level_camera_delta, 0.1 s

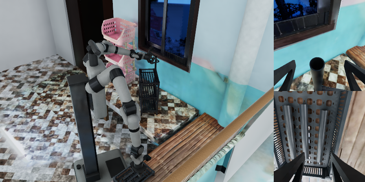R 7 1393 1039, -4 100 5, 72 7 -69, 42. L 185 1013 2002, 92 34 19, 21 -1 -98, 81. Camera 1482, 0 56 83, 100 0 0

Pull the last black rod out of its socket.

R500500500500500500501 L499501501501500500498
